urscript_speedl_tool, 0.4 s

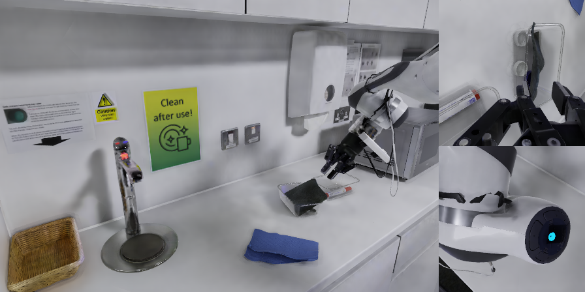R 384 408 896, -63 77 -12, -75 -64 -14, 33. Camera 533, -1 31 95, 100 2 0

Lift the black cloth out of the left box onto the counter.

speedl(in_tool([0.002, 0.000, 0.021, 0.00, 0.00, 0.00]), a=5)
rq_move(159)
